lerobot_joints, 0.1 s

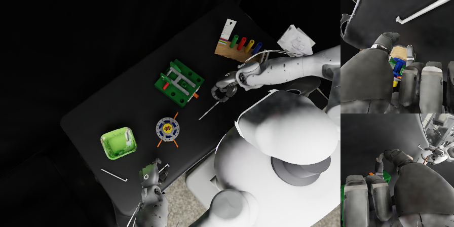R joints 65 -56 -7 100 -77 7 -8, 325 -104 82, -40 48 -78, -91 -13 38, 13, tips -40 -85 192, -38 -105 192, -22 -78 94, -2 -80 88, 17 -86 79. L joints 53 -87 -22 104 -96 -40 5, 231 311 50, 4 -41 -91, 100 9 0, 25, tips -51 79 190, -50 113 190, -27 82 91, -7 83 86, 12 89 76. Camera 222 258 1208, 16 -11 -98, -59 -81 -1
{"right_j1.pos": 64.6, "right_j2.pos": -56.1, "right_j3.pos": -7.4, "right_j4.pos": 100.4, "right_j5.pos": -76.9, "right_j6.pos": 6.6, "right_j7.pos": -7.6, "right_grip.pos": 14, "right_thumb_x.pos": -39.6, "right_thumb_y.pos": -85.1, "right_thumb_z.pos": 192.5, "right_index_x.pos": -37.7, "right_index_y.pos": -104.6, "right_index_z.pos": 192.3, "right_middle_x.pos": -22.4, "right_middle_y.pos": -78.3, "right_middle_z.pos": 94.1, "right_ring_x.pos": -2.3, "right_ring_y.pos": -79.9, "right_ring_z.pos": 88.4, "right_little_x.pos": 16.7, "right_little_y.pos": -85.5, "right_little_z.pos": 78.7, "left_j1.pos": 52.7, "left_j2.pos": -87.1, "left_j3.pos": -21.9, "left_j4.pos": 103.7, "left_j5.pos": -95.5, "left_j6.pos": -40.4, "left_j7.pos": 5.5, "left_grip.pos": 27, "left_thumb_x.pos": -51.1, "left_thumb_y.pos": 78.9, "left_thumb_z.pos": 190.0, "left_index_x.pos": -50.0, "left_index_y.pos": 113.3, "left_index_z.pos": 190.4, "left_middle_x.pos": -27.3, "left_middle_y.pos": 81.9, "left_middle_z.pos": 91.0, "left_ring_x.pos": -7.3, "left_ring_y.pos": 83.3, "left_ring_z.pos": 86.2, "left_little_x.pos": 12.1, "left_little_y.pos": 88.7, "left_little_z.pos": 76.0}

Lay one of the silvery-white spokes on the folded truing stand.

{"right_j1.pos": 71.2, "right_j2.pos": -56.7, "right_j3.pos": -11.4, "right_j4.pos": 99.0, "right_j5.pos": -73.3, "right_j6.pos": 8.5, "right_j7.pos": -6.5, "right_grip.pos": 0, "right_thumb_x.pos": -39.6, "right_thumb_y.pos": -85.1, "right_thumb_z.pos": 192.5, "right_index_x.pos": -37.9, "right_index_y.pos": -105.2, "right_index_z.pos": 192.6, "right_middle_x.pos": -22.4, "right_middle_y.pos": -78.3, "right_middle_z.pos": 94.1, "right_ring_x.pos": -2.3, "right_ring_y.pos": -79.9, "right_ring_z.pos": 88.4, "right_little_x.pos": 16.7, "right_little_y.pos": -85.6, "right_little_z.pos": 78.7, "left_j1.pos": 52.7, "left_j2.pos": -87.1, "left_j3.pos": -21.9, "left_j4.pos": 103.7, "left_j5.pos": -95.5, "left_j6.pos": -40.4, "left_j7.pos": 5.5, "left_grip.pos": 29, "left_thumb_x.pos": -51.1, "left_thumb_y.pos": 79.0, "left_thumb_z.pos": 190.0, "left_index_x.pos": -49.9, "left_index_y.pos": 113.2, "left_index_z.pos": 190.4, "left_middle_x.pos": -27.3, "left_middle_y.pos": 81.9, "left_middle_z.pos": 91.0, "left_ring_x.pos": -7.3, "left_ring_y.pos": 83.3, "left_ring_z.pos": 86.2, "left_little_x.pos": 12.1, "left_little_y.pos": 88.7, "left_little_z.pos": 76.0}
